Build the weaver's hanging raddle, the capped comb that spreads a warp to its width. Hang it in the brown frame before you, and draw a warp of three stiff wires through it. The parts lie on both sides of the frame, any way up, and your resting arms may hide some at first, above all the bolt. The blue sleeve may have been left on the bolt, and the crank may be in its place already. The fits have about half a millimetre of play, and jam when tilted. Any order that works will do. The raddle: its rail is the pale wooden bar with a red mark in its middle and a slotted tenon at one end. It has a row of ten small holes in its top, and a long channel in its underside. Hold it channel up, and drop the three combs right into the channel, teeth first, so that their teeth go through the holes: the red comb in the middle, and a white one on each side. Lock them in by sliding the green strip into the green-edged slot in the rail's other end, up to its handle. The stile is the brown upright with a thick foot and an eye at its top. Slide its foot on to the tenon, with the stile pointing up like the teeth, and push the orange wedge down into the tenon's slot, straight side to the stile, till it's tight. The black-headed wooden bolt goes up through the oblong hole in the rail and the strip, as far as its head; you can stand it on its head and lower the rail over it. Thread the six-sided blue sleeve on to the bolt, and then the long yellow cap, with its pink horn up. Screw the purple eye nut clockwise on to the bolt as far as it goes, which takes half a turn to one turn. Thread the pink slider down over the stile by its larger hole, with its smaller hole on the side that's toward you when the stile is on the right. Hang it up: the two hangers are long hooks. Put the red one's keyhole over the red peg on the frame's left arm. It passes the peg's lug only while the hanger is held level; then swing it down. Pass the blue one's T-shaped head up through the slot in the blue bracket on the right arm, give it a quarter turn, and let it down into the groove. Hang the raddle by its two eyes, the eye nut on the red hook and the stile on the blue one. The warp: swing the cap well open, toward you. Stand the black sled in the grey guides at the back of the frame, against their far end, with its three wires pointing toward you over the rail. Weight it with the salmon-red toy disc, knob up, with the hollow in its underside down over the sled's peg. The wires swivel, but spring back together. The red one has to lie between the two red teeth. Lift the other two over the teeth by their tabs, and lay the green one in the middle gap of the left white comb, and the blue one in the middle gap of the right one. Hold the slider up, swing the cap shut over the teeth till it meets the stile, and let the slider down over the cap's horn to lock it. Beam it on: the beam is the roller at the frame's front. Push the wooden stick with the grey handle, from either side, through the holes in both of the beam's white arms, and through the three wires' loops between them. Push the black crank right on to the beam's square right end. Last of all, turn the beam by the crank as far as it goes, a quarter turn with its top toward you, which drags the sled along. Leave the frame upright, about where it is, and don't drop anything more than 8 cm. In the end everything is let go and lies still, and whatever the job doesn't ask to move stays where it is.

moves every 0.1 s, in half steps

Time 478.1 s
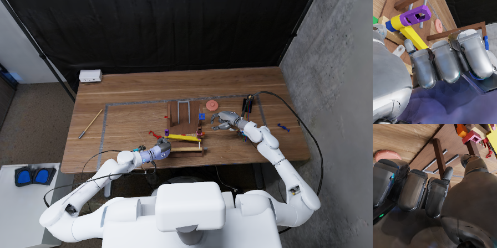C560 R536780416451587496508500400021e617737302 L464792394492549587599491514031e377729285

R546480510 L480502497490488494500
R552472507500498498500 L474502501488486489500
R569466515502498498500 L468504500487484489500
R546478510 L474504503490488494500
R546480508502498498500e512476503 L476502509492488494500
